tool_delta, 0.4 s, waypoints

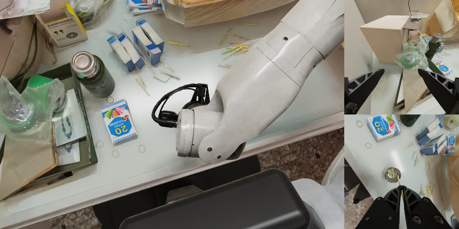R 57 745 135, -3 95 31, 11 -30 95, 3. L -427 661 4, 4 59 80, 100 0 -5, 82. Camera 890, 0 98 18, 100 0 0

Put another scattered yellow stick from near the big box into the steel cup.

R501498512499500500497
